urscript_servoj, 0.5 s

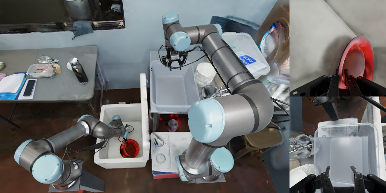R joints 98 -83 86 -87 -101 12, 499 -250 1083, -8 -20 -98, 6 98 -21, 50. L joints 58 40 26 -129 -124 -137, 396 135 80, -61 -28 -74, -68 -29 67, 14. Camera -160 -40 1799, 55 -2 -84, -5 -100 -1
servoj([1.7064, -1.4491, 1.5010, -1.5152, -1.7610, 0.2139]) # right
rq_move(108) # right
servoj([1.0133, 0.6983, 0.4563, -2.2557, -2.1610, -2.3894]) # left
rq_move(213) # left

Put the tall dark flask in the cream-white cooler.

rq_move(109) # right
servoj([1.0098, 0.5723, 0.6839, -2.4215, -2.0973, -2.4277]) # left
rq_move(126) # left
